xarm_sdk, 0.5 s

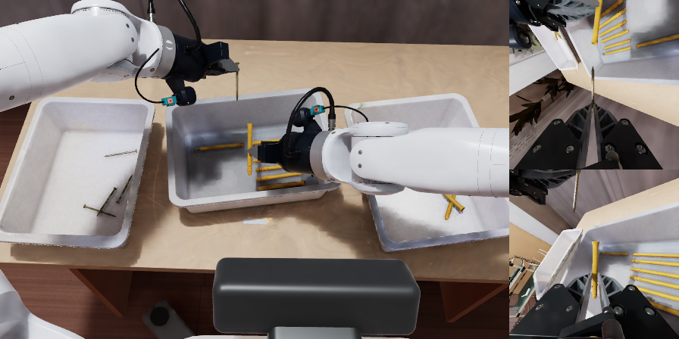R 447 38 134, 41 71 -58, 41 -71 -58, 7. L 564 74 227, 40 -69 -61, 29 72 -63, 3. Camera -10 32 835, 51 1 -86, 1 -100 0
right.set_servo_cartesian([447.2, 37.6, 134.2, -134.9, -35.1, 0.1])
right.set_gripper_position(72)
left.set_servo_cartesian([564.5, 74.1, 227.0, -133.8, 28.8, -175.0])
left.set_gripper_position(30)

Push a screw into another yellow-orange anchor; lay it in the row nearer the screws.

right.set_servo_cartesian([445.7, 39.9, 133.1, -134.6, -34.9, -0.1])
right.set_gripper_position(0)
left.set_servo_cartesian([554.6, 54.2, 208.9, -135.1, 34.3, -180.5])
left.set_gripper_position(0)
